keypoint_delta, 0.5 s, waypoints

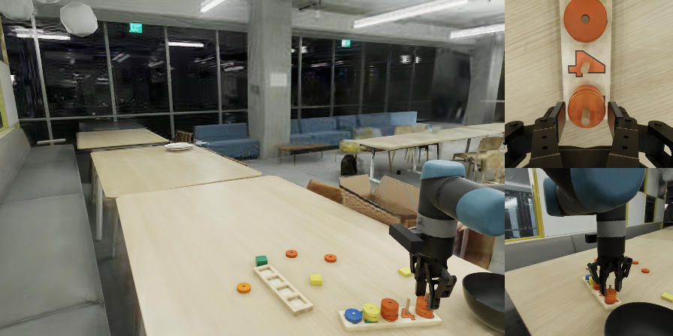R 383 451 650, 0 100 0, -7 0 100, 40. Camera 509, 0 23 97, 100 1 0

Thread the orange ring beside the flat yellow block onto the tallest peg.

R485464498500500487498500512
